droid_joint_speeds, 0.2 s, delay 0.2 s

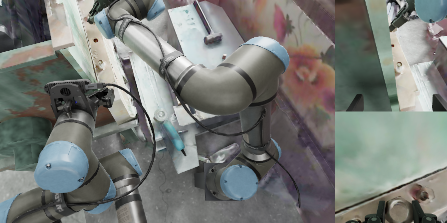R joints -48 -123 -65 -50 119 -36, 619 280 328, 4 69 -72, 100 -6 1, 38. L joints -68 -19 -133 -64 84 12, 264 210 413, 80 19 -57, 16 -98 -9, 88. Camera 13 -16 911, 34 -1 -94, 0 -100 2

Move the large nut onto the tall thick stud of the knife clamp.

[0.00, 0.62, -0.74, -0.27, 0.28, -0.64, 1.00, 0.00, 0.00, 0.00, 0.00, 0.00, 0.00, 0.00]
